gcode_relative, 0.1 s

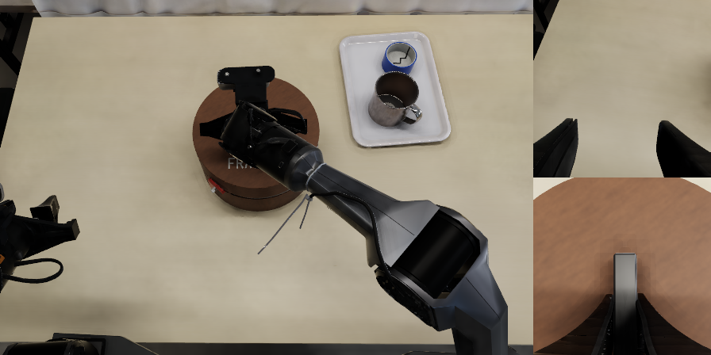R 389 26 142, 50 2 -86, 6 -100 1, 14. L 198 321 245, 73 11 -67, 14 -99 -1, 55. Camera 8 -16 849, 37 3 -93, 3 -100 -1

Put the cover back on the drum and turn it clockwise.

T1 G91 G1 X0.3 Y-0.2 Z-0.3 A0.0 B0.0 C0.0 S36.3
T2 G91 G1 X0.0 Y0.0 Z0.0 A0.0 B0.0 C0.0 S54.7
